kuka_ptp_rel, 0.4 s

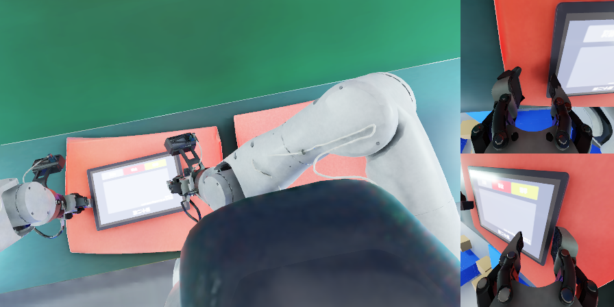R joints -160 100 131 -104 96 8 -25, 279 148 50, 23 55 -80, 18 -83 -52, 47. L joints 130 38 -82 -111 -42 5 -20, 267 402 45, 1 -9 -100, 3 -100 9, 41. Camera 188 27 958, 15 -3 -99, -19 -98 0

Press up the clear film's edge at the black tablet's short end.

R: GRIP(45.7)
L: PTP_REL {A1 0.81, A2 -0.12, A3 -0.32, A4 0.26, A5 0.11, A6 0.03, A7 0.37}
L: GRIP(40.6)
